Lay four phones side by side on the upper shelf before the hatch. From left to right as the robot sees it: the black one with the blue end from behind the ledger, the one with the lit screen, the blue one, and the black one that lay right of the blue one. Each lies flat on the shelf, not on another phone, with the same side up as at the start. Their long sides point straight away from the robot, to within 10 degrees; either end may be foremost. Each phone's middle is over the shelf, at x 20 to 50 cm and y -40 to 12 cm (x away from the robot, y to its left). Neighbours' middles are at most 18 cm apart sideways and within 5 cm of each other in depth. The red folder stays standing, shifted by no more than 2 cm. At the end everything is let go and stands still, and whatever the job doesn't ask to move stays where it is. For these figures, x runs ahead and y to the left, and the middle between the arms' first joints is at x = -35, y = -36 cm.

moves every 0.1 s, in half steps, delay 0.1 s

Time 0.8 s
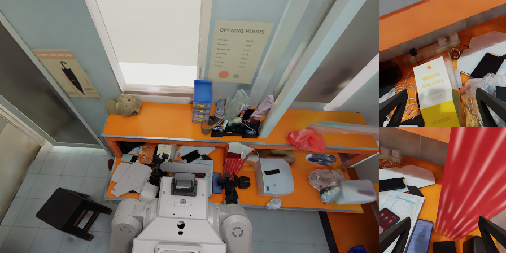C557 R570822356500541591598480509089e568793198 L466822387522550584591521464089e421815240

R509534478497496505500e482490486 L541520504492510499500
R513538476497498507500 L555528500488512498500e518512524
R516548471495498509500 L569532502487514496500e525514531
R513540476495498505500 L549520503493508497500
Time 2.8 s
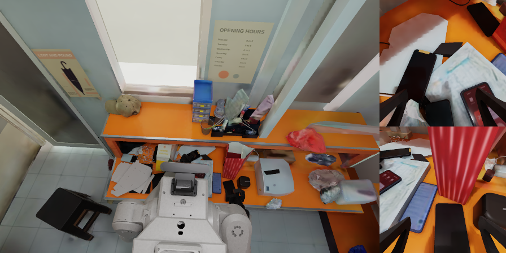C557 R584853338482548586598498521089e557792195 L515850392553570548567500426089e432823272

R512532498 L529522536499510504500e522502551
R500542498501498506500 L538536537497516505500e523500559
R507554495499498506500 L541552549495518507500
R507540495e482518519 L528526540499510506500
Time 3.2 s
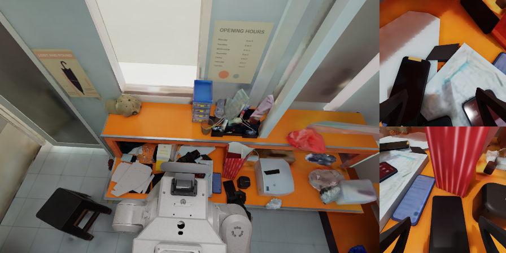C557 R586861337482547586598500521089e554795198 L522858398556573540560499420089e434823283

R507532503e479522523 L518522544499510506500
R506536511 L519536546495514505500
R499550510 L516556556491516507500
R501536504 L507528548497508507500
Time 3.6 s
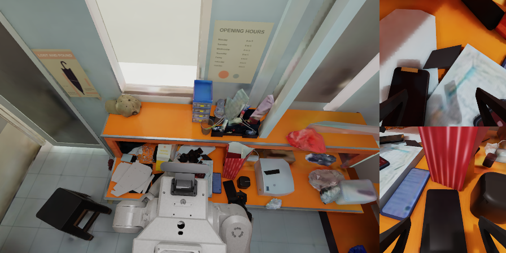C557 R589867338483547586598500520089e553798201 L526865405557576532552498414089e436821295

R501526504 L494516543497504505500
R499522504e492512515 L489518534496504503500
R501524504e490514516 L483530533495504505500e511492533
R497520505 L484522531497502505500e510492529
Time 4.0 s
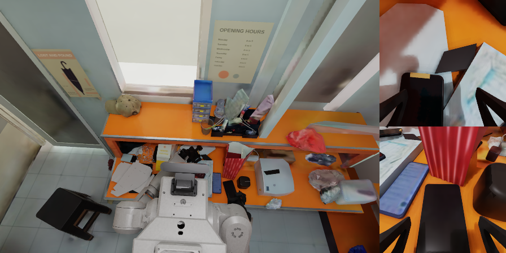C557 R590871339482547586598499521089e553800204 L523869412556578528549496413089e437819304

R498518502 L491516523496502503500
R496514499 L497508519
R496512499 L494508517
R496512499 L495512511498502502500
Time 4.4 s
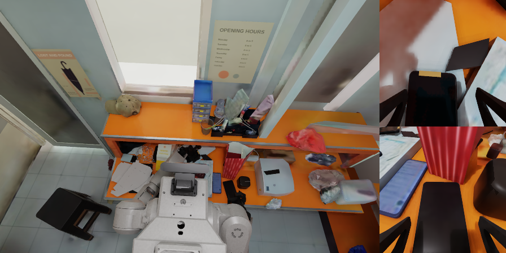C557 R590873340482547586598499520089e553801205 L521871416555579527549496413089e437818308

R496512501 L495516509
R496512501 L494512513
R498510500 L496510513498502502500
R498510498 L497510508
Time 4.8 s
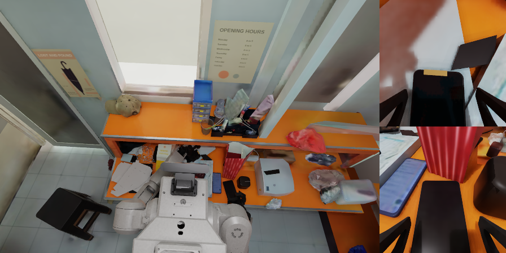C557 R590875340482547586598499520089e553802206 L520874418555580525548495413089e437817310

R496508499 L499506506e510500503
R496506501 Le512502498
R496506501 L506502499
R496504501 L504504497
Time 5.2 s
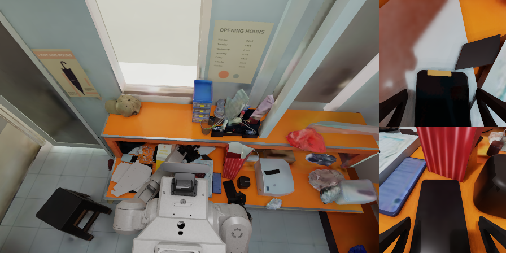C557 R591875340482547586598500520089e553802206 L520874419555580525547495412089e438817311

R496504499 L502506498
R496504499 L502506498
R496506499 L502504498
R496504499 L504502497
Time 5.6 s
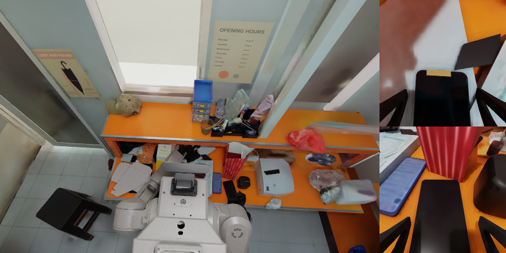C557 R591875340482547586598500520089e553802206 L520874419555580525547495412089e439817311

R496504499 L504502497
R496504499
R496506499
R496506499
R498504498
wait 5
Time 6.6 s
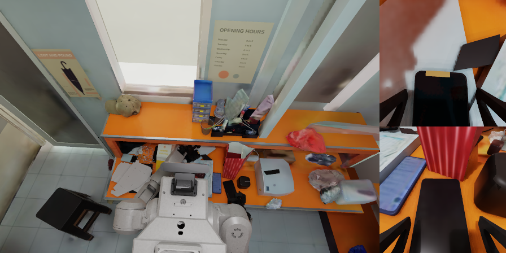C557 R590876339482547586598500521089e553802206 L520874419555580525547495412089e439817311

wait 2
R494502499 L498502502
R490506497 L498504502
R490506497 L498504502
R493510497 L500504502
R500512498 L500504502
R502516498 L500504502
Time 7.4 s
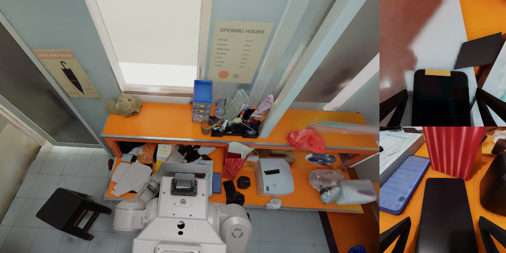C557 R588877339481547586598500521089e552802207 L520876418555580524547494412089e439817311

R502514502 L500502502
R500514502 L500502502
R500512502 L501502504
R502512500 L501506504
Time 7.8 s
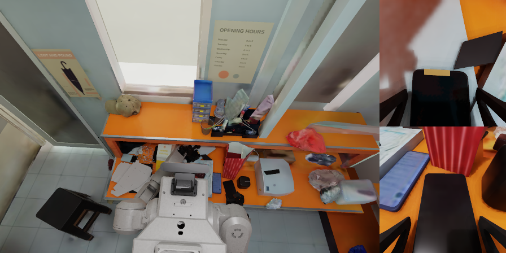C557 R588880339481547586598500521089e552803208 L520877418555580524547494412089e439817311

R502512500 L501510504
R502514500 L501510504
R502514502 L499510504
R500512500 L499506504
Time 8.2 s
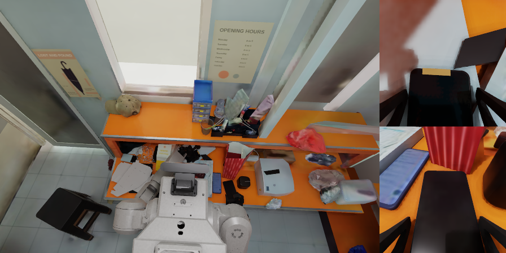C557 R589882339482547587598500521089e552803208 L520879418555580524547494412089e440817311

R500506500 L498506502
L496504503
L496504503
L496504503
L496504503
R500500500 L500500500
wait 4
R500504500
R500506500
R500506500500500500460 L498500500500500500460
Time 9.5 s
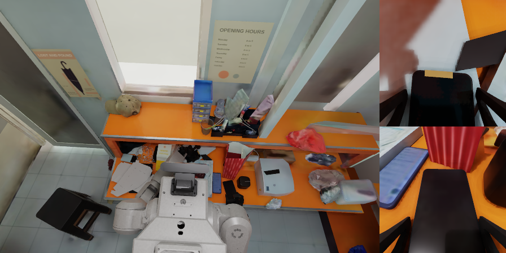C557 R588883339482546587598500521089e552804209 L521879419555580525547494412089e440817311

R500504500500500500460 L500500500500500500460
R500504498500500500460 L502500500500502498460
R500506498500500500460 L502500500500502498460
R502506498500500500460 L502500500500500498460
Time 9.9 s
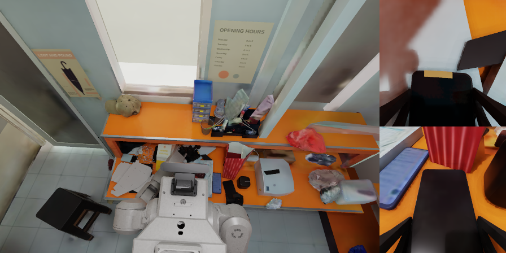C557 R588883339482546587598500521085e552804209 L520879419555580525548495412078e440817311

R501500496 L502494500
R499494494 L504490497
R499488494 L506484497
R501486494 L506484497
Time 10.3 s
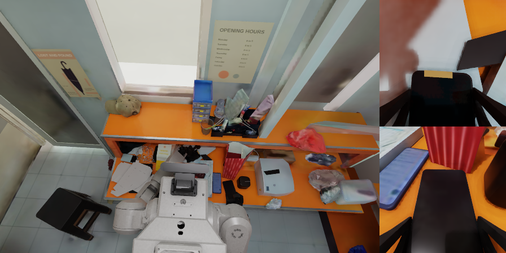C557 R588883339481547586598500521085e552804209 L520879419554580525548494413078e440817311

R501486494 L508482499
R501484496 L510478503
R502478498 L508474503
R502480500 L508478503
